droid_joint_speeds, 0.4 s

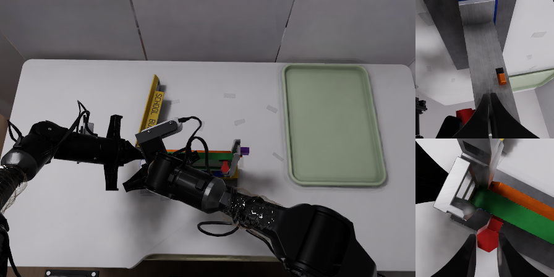R joints 64 119 -99 -17 57 44, 264 106 159, 33 18 -93, 45 -89 -2, 17. L joints -1 94 -48 -57 55 -49, 294 153 153, 13 -70 -71, 98 1 18, 0. Camera 32 2 929, 37 0 -93, 2 -100 1

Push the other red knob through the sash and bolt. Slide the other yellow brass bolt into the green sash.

[0.01, -0.01, 0.00, 0.01, 0.02, 0.00, 0.71, 0.00, 0.00, 0.00, 0.00, 0.00, 0.00, 1.00]
